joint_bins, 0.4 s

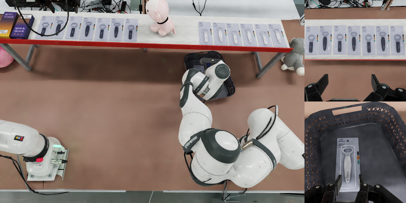R joints -57 -68 105 -150 104 140 -28, 432 -362 58, 43 -6 -90, -9 -100 2, 40. L joints -12 -18 -14 -105 2 100 -24, 461 310 520, 24 0 -97, -2 -100 0, 88. Camera -165 -25 1075, 40 -2 -92, 0 -100 2

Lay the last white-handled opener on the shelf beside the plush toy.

119 127 132 133 131 127 124 115 128 128 128 128 128 128 128 255
